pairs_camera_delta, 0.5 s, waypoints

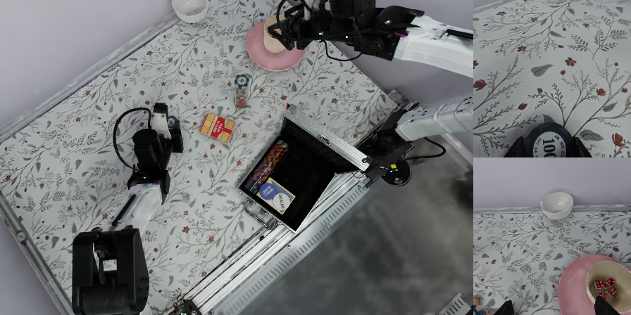R 110 -330 625, -69 -38 61, 65 -70 29, 64. L -201 -101 781, 5 -72 70, 100 6 -2, 43. Camera 759, 0 -23 -97

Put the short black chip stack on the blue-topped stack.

R: rotation rx=+0.1 ry=-0.2 rz=+0.2 grip=-1 | L: position x=+0 y=-6 z=-24 rotation rx=+0.1 ry=-0.3 rz=+0.0 grip=-15
